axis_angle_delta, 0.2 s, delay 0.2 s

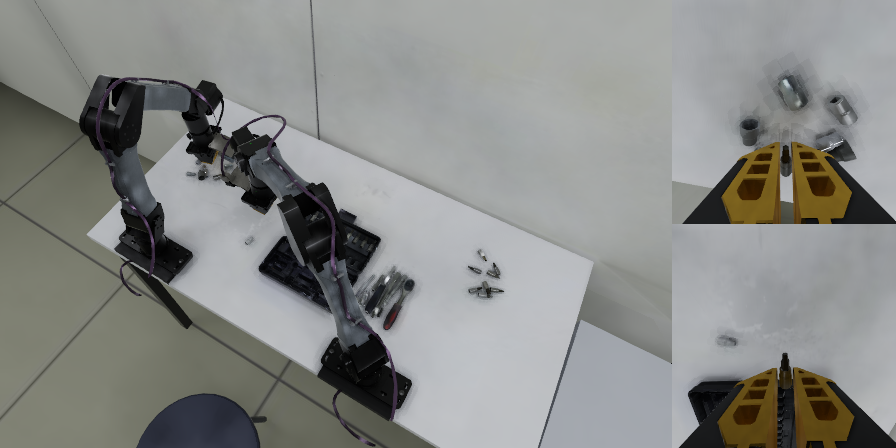R 224 111 78, 7 13 -99, 99 6 8, 11. L 302 365 27, 5 1 -100, -96 -26 -5, 6. Camera -239 -376 1035, 45 27 -85, 51 -86 0

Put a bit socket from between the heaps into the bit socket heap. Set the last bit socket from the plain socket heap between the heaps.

right position: 2.8 -14.8 2.8; rotation: -0.21 0.18 -0.96 13.2; gripper: 0.0
left position: -2.3 -8.5 6.2; rotation: 0.15 -0.98 -0.14 3.5; gripper: 0.0
